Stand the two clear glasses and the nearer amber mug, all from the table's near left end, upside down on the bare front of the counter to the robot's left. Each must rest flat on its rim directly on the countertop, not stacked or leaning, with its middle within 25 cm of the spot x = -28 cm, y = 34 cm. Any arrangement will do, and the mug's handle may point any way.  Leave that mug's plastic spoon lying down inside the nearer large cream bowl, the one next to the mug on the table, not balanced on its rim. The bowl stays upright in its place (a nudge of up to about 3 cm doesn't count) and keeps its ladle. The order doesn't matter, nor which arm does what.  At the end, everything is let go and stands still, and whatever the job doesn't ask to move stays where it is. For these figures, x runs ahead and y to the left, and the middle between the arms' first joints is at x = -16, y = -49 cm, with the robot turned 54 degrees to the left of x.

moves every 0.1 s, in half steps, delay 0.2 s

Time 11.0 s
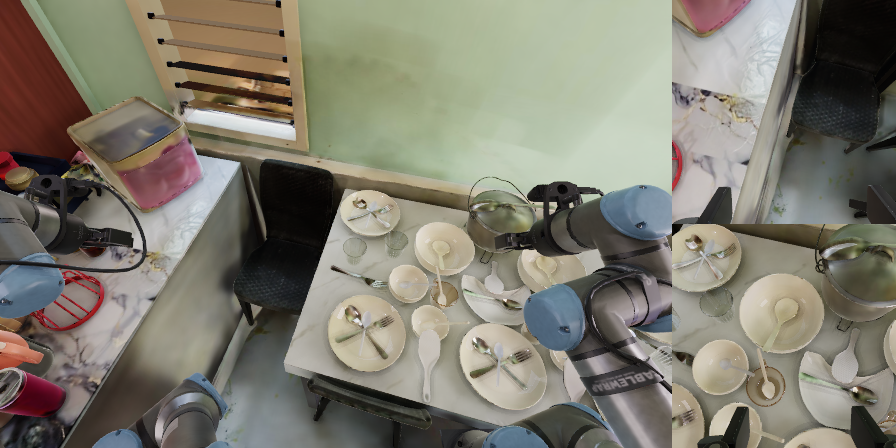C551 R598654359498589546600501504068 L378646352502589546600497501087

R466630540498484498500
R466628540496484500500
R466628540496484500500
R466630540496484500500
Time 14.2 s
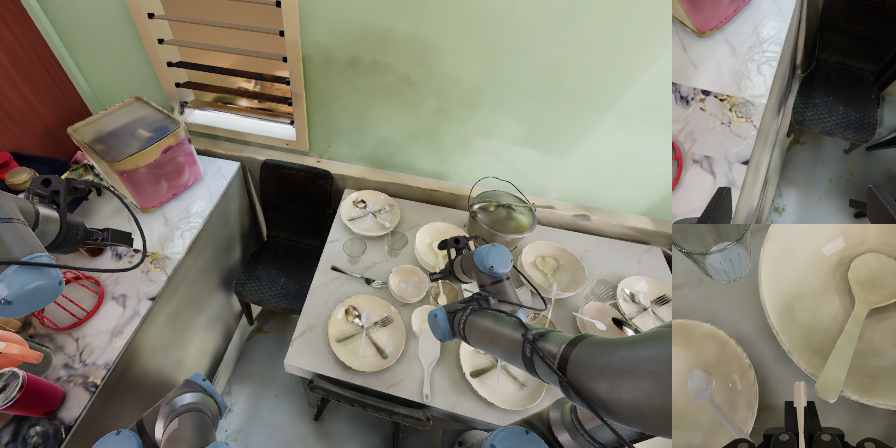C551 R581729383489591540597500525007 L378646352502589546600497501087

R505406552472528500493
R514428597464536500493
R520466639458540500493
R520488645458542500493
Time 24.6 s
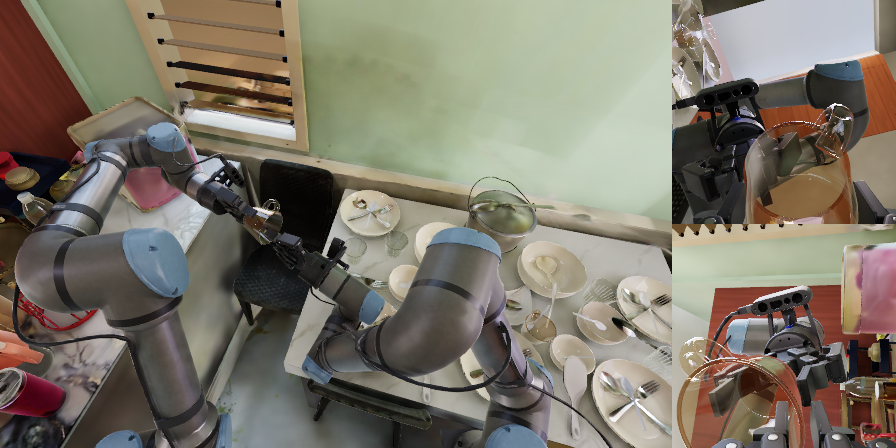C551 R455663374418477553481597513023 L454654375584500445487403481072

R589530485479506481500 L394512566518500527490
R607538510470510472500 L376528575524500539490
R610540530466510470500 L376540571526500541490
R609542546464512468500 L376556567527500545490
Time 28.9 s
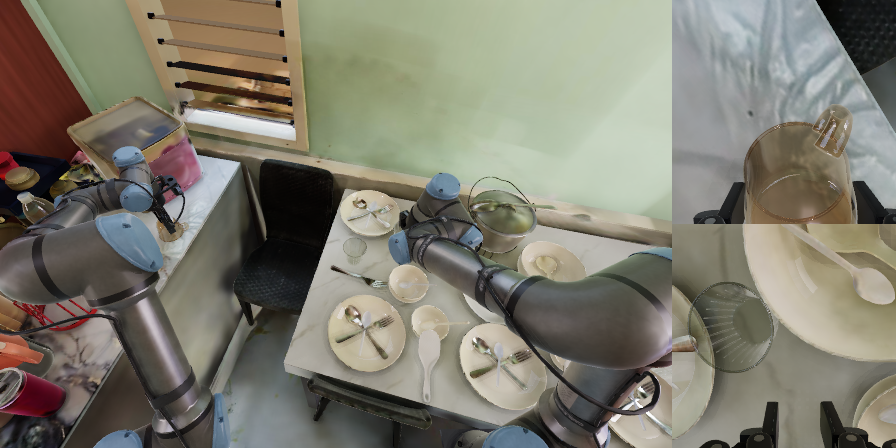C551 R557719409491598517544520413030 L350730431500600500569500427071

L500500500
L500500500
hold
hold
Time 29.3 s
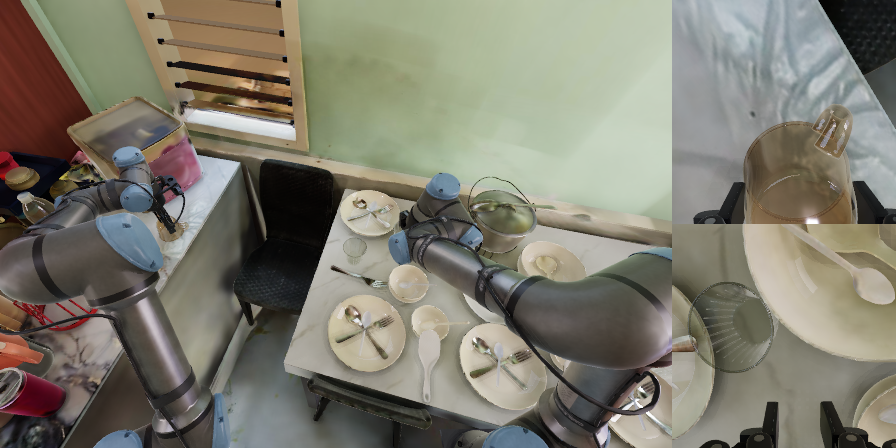C551 R557719409491598517544520413030 L349730431500600500569500427071

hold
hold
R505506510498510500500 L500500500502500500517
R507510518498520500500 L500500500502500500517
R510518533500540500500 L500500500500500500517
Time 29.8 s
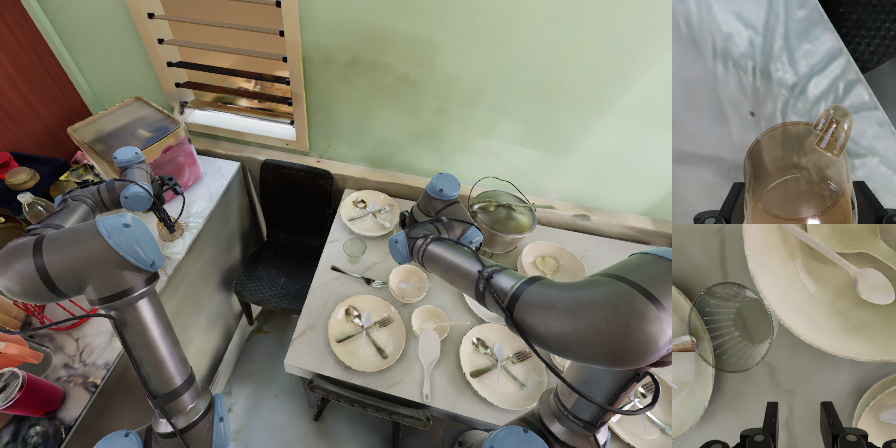C551 R557719409491598517544519412030 L349730431500600500569500427071

R512524541502550500500 L500500498500500500514
R513532547502558500500 L498488500
R511536545500558500500 L500478498
R506546536500544500500 L500456500
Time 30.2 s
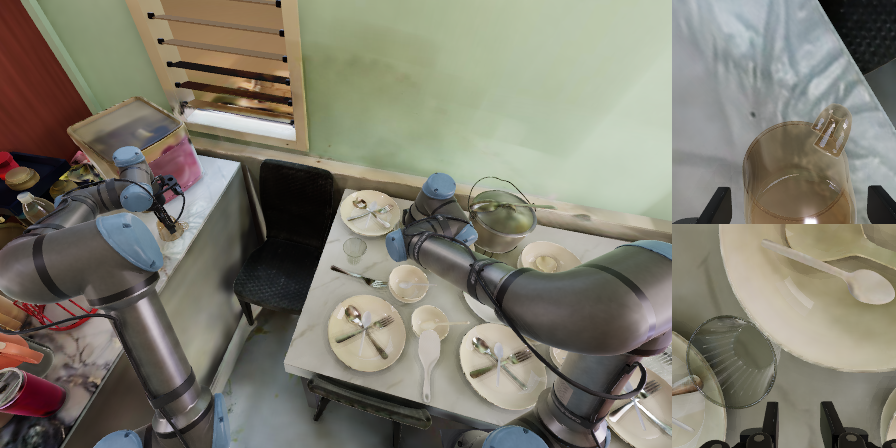C551 R559723415496598518521519404030 L350730431500600500569500427088

R503554526500530500500 L500446500
R501550516500512500500 L498442500
R501542510 L500444500
R498522506500500500470 L498456500
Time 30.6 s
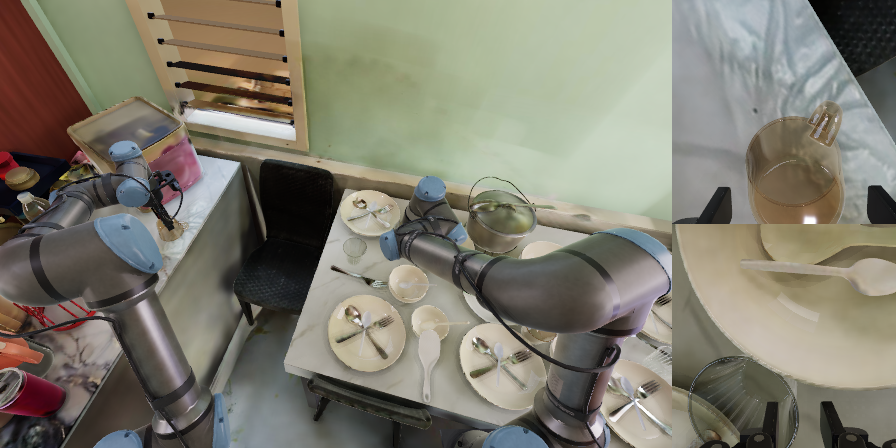C551 R560732421501598519496519402030 L350724431500600500569500427088

R498506504502498500470 L498466500
R498498500502498500472 L500482500
R498498500502500500487 L498488500
L498494500
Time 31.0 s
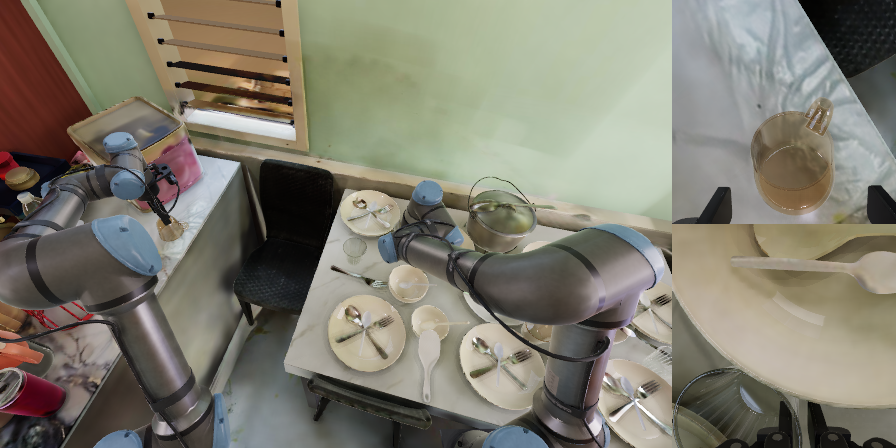C551 R560736422501598519495519402009 L350717431500600500569500427088

L498494500
L500494500
L500494500
L500496500
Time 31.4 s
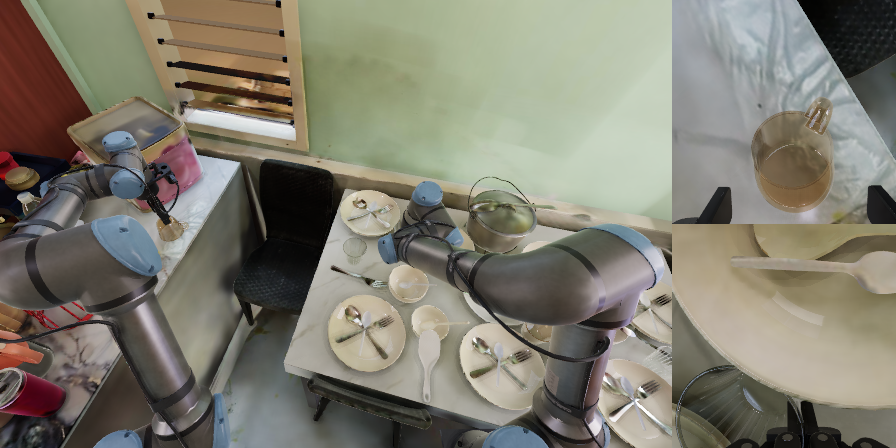C551 R560736422501598519495519402004 L350717431500600500569500427088

hold
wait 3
R486472499 L502480500498500498500
R474446498 L504460498496500496500
R462398498502500506497 L525432487487498485500
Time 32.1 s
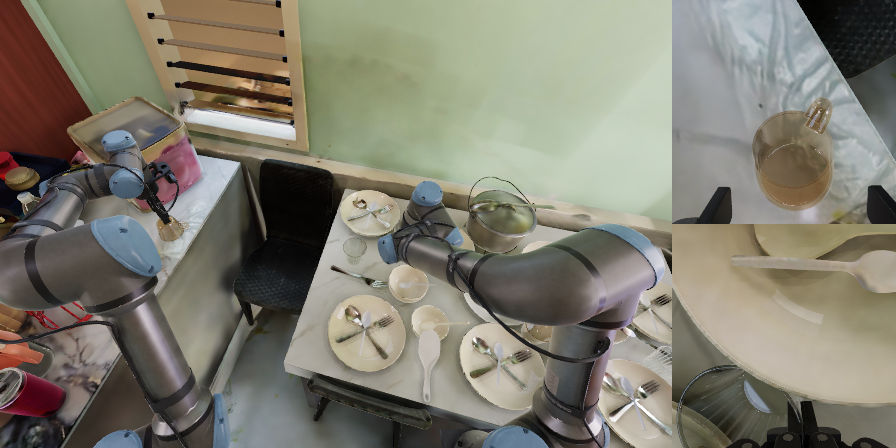C551 R560736422501598519495519402003 L350716431500600500569500427088

R462372498507500512497 L547420475479496475500
R466348498518500527497 L572416464472494466500
R474344496524500537497 L584426457470494464500
R451362477528500542497 L595436452470494464500
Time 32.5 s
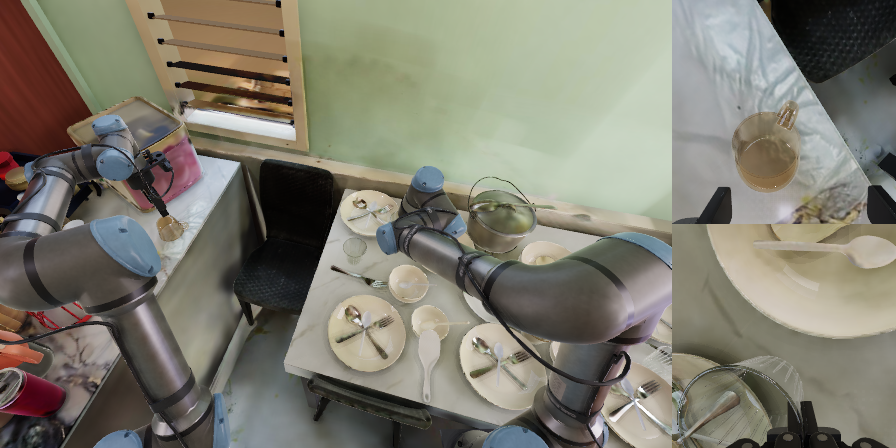C551 R554718421496598522494521403003 L355704428511599491569486429088

R419382457526500543497 L599438452468494464500
R384414437526500543497 L601440452468494464500
R374430433526500543497 L599438452468494462500
R366446428528500542497 L599438452470494462500
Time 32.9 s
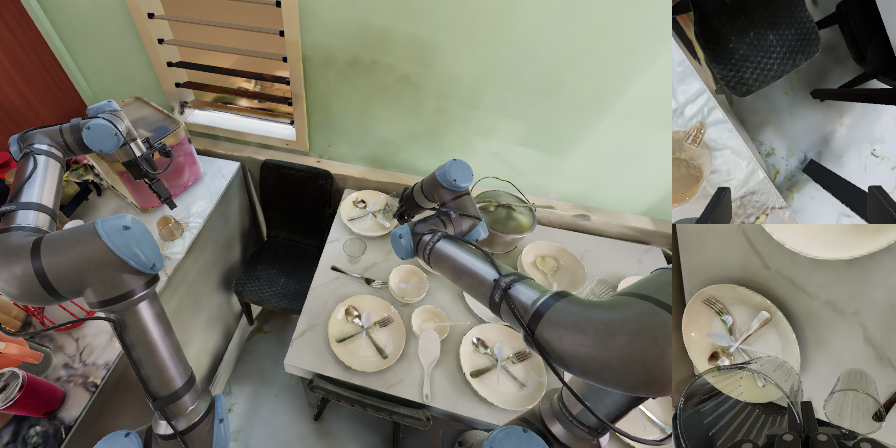C551 R543694416472588538487535407003 L372691419534590474565457437088

R366448428528500542497 L597438452468496462500
R368450427528500542497 L599438452468496464500
R368450427526500543497 L597438452468496464500
R368450427526500543497 L599438452470494462500
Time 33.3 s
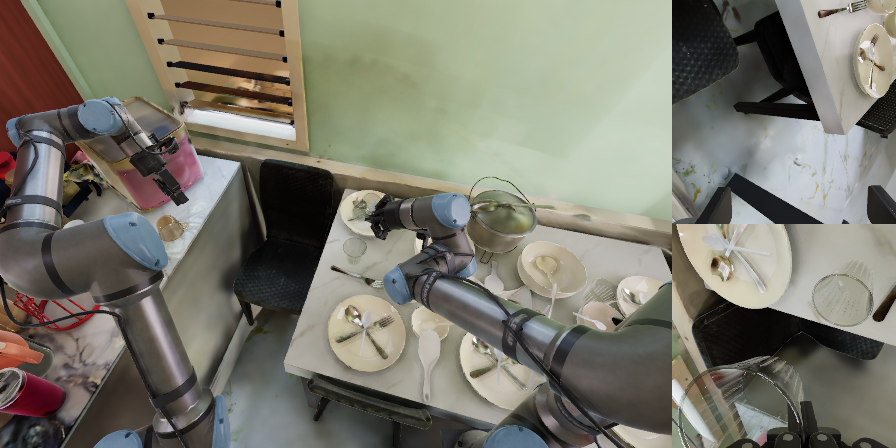C551 R519683403450570552476546415003 L390679410555573459554432450088

R368450427526500543497 L598438454470494462500
R368454427526500543497 L597438452468494462500
R368454427526500543497 L597438452468494464500
R368454427526500543497 L599446448468494464500
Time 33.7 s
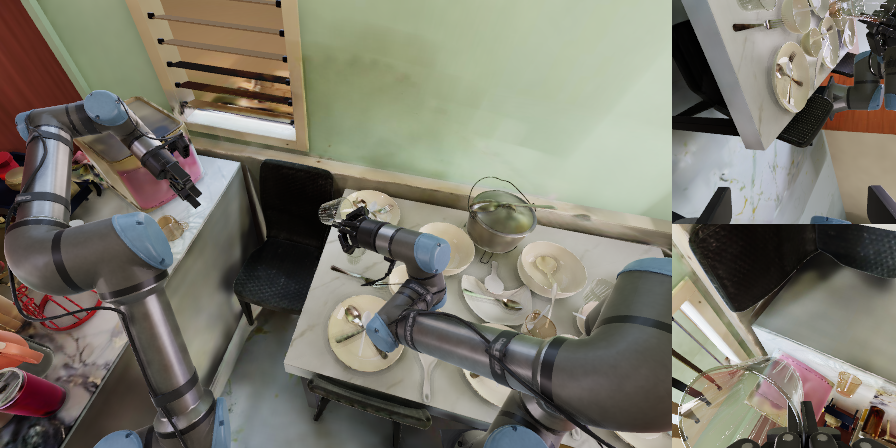C551 R495673390435544562462552423003 L408667401571549449536413467088

R368452427526500543497 L603452446468494462500
R372454427526500541497 L599464446472496464500
R374454429526500541497 L591474449474496467500
R403466445520502531497 L568488458481498477500
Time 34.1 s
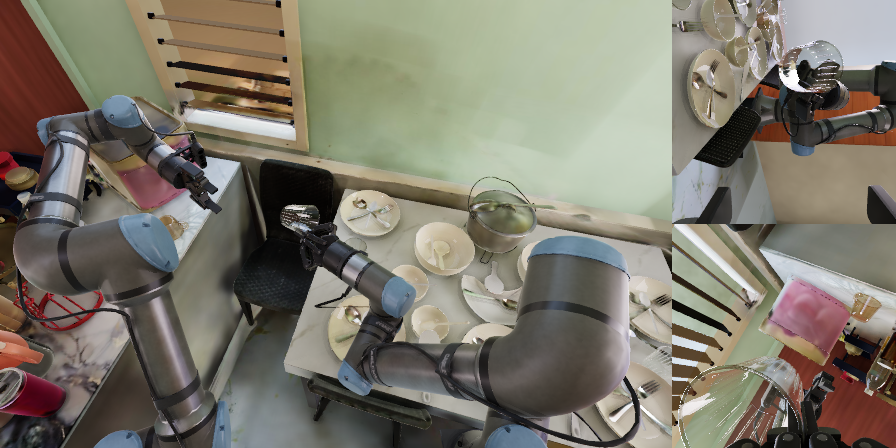C551 R471664376427513567448552432003 L426657392581520445515402487088

R428476460515500523497 L550494467485498483500
R467490484507500510497 L523498485494498492500
R484498493 L512500493
hold
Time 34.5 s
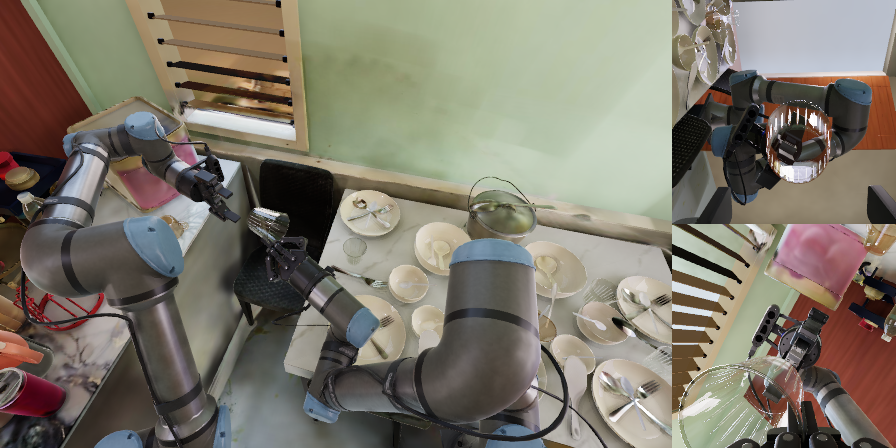C551 R454658367426491567438549438003 L437655385584501445501400499088

hold
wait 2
L515498489
L531498476
L552496463
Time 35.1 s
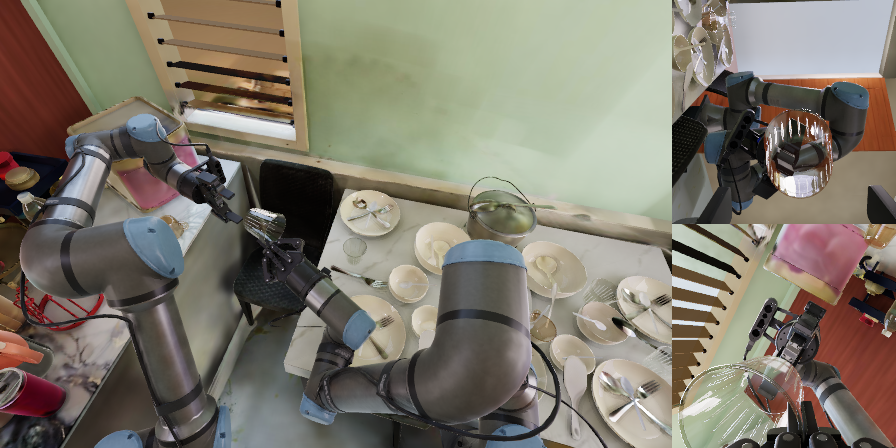C551 R453658366426491567438549439003 L438654384584501446500400500088

L562498456
L558498461
L548500467
L535500478
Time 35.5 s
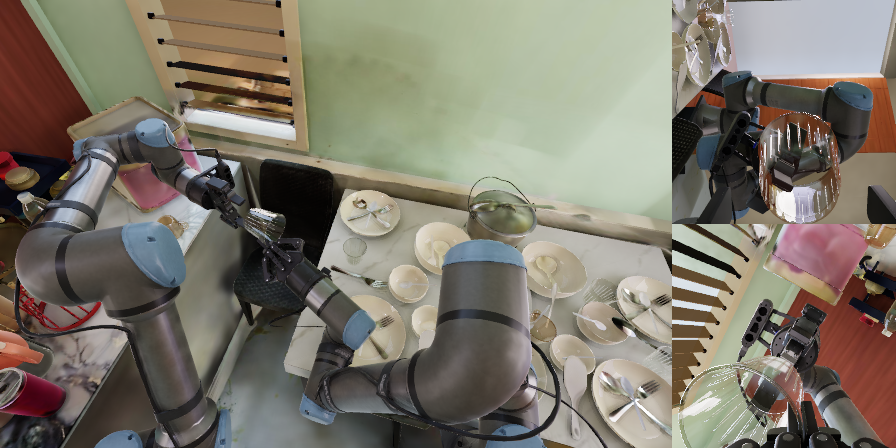C551 R453658366426491567438549439003 L447654378584501446500400500088

L529500482
L516500491498500498460
L506500496498500498460
L500500500500500500460
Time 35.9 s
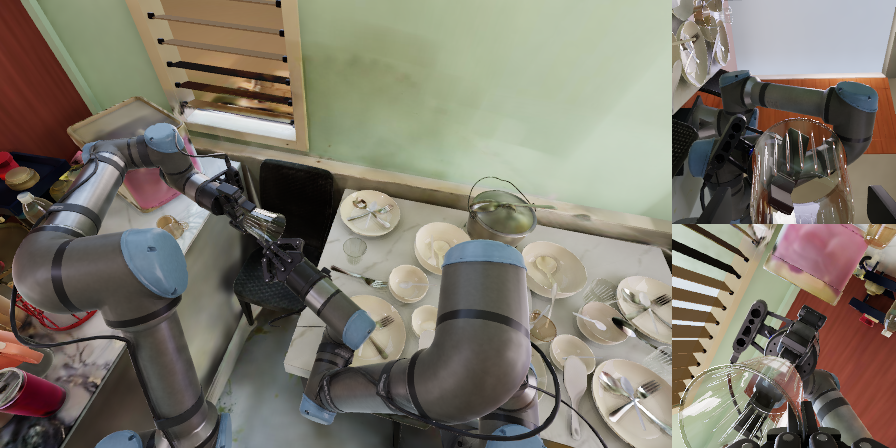C551 R453658366426491567438549439003 L453654374584501446500400500088

L498502500500500500460
L500502500500500500460
L500502500500500500460
L500502500500500500460
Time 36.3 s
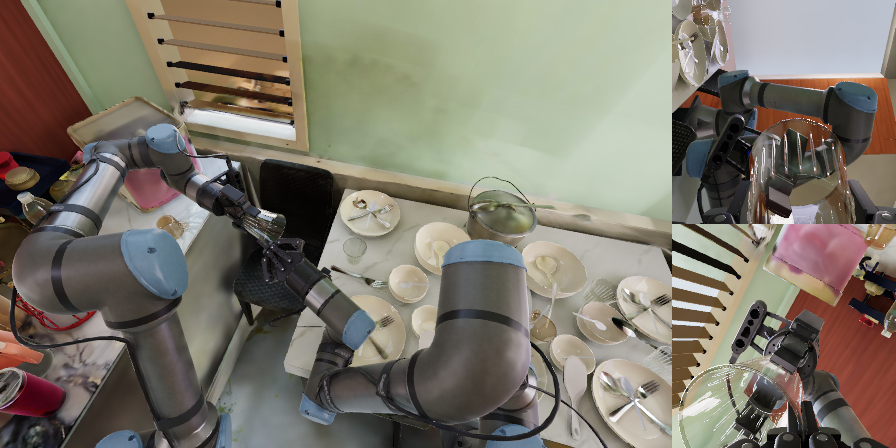C551 R453658366426491567438549439003 L454654374584500446500400500064

hold
R502498500500500500527
R502498500500500500527
R521502485500500498526 L475500517502500502490
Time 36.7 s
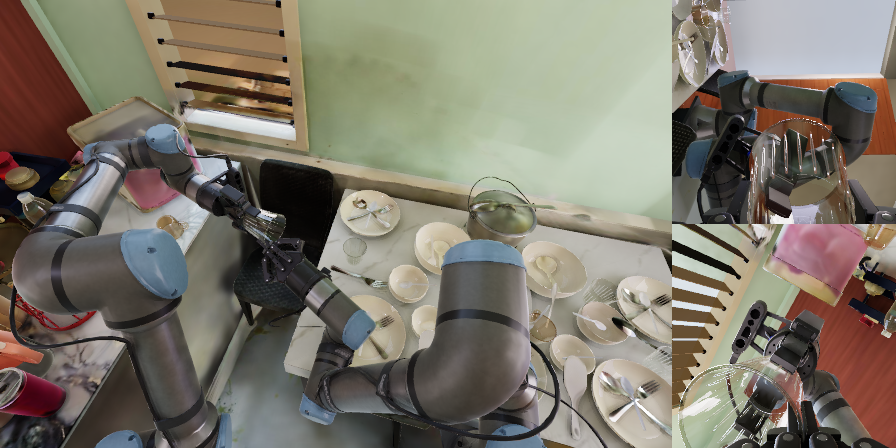C551 R453658366426491567438549439003 L454654374584500446500400500064

R540504468500498496514 L450500533
R571518474499490480500 L405510556511500517490
R588532491498482466500 L382520565518500531490
R596548525497476452500 L359538562527500545490
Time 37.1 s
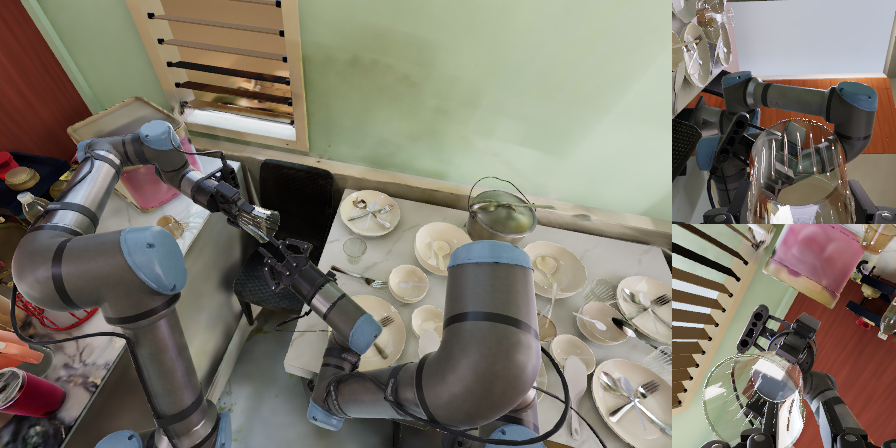C551 R457659363425493566440550438030 L448654377584502446502400498064

R589550541499474450500 L357552552529500546490
R583552555499474450500 L356566536531500548490
R583552553499474450500 L358568532531500548490
R581552553497476450500 L359570526529500548490
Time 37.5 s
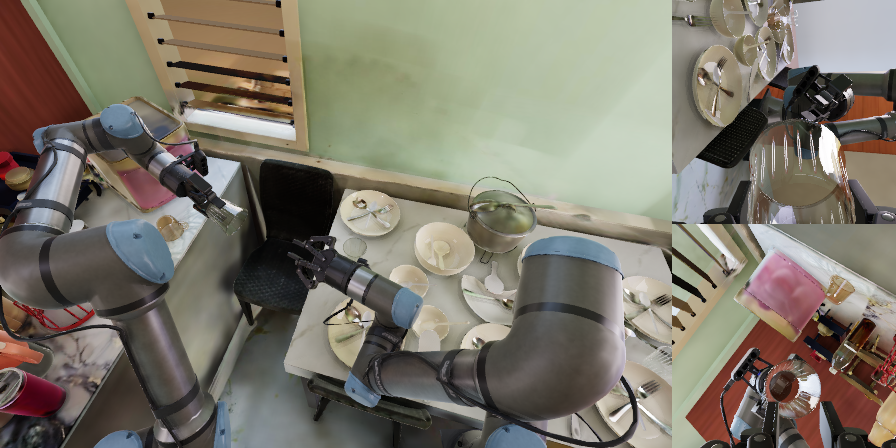C551 R473668368418516555466563430030 L424661387580532449527405482064

R581550555497474450500 L357572528529500546490
R581550555497474450500 L357570526531500546490
R583548555499474452500 L357572528531500546490
R583548555499474450500 L359572528531500548490
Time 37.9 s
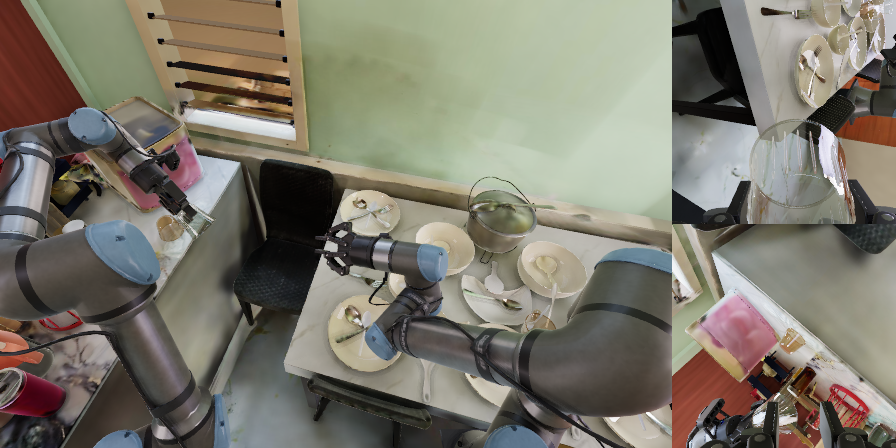C551 R488678378420544541499567426030 L398674393565564458554423466064

R583550555499474450500 L357572528529500548490
R583550555497474450500 L357570526529500548490
R585550553497476450500 L355570526529500546490
R583552555497476450500 L367584526531500546490
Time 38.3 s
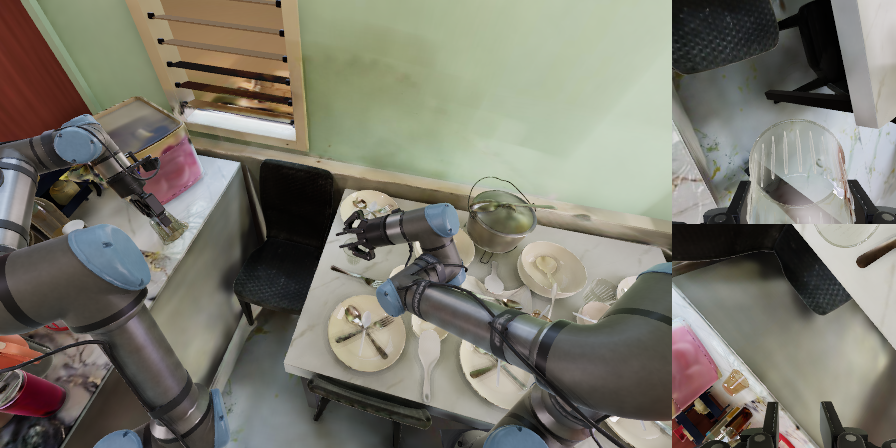C551 R503687388432568528532561428030 L372688398542587473573450453064

R583554555499474450500 L377598525531500546490
R575566554497474450500 L413616517528500542490
R569574550497474450500 L439622512524498539490
R544590542497476452500 L472610504515498523490
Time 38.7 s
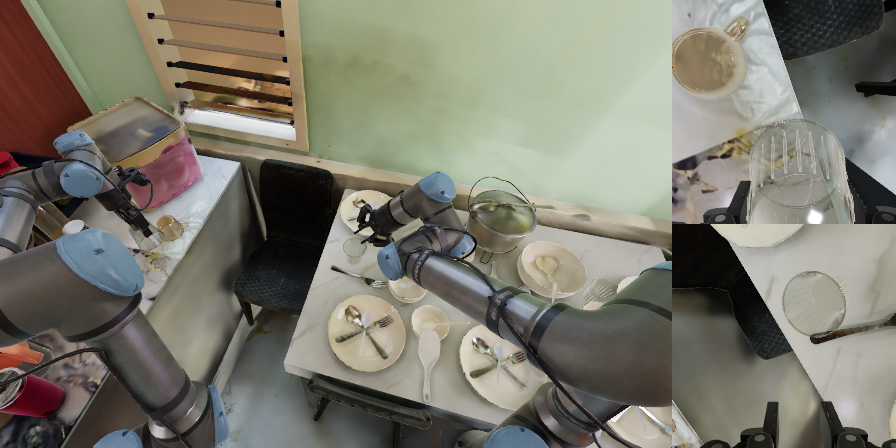C551 R518697398454587517560545434030 L349704403514599491583483446063

R528596532499476454500 L488592503507500512490
R505586518498484468500 L498566500
R497566510499490482500 L500552500
R494534502500496494500 L500530500
